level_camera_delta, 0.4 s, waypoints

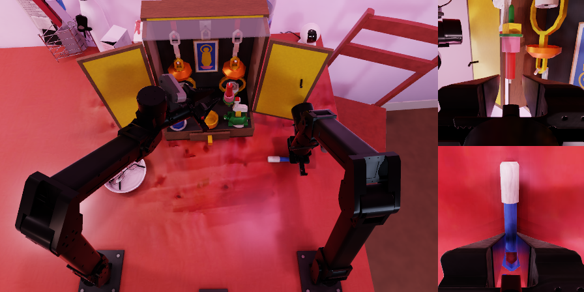R 263 844 354, 0 100 0, 0 0 100, 13. L -2 617 439, 83 13 53, -54 1 84, 30. Camera 861, 2 90 43, 100 -2 0

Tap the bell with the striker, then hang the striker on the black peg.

R500464500501500500487 L500500500500500500501
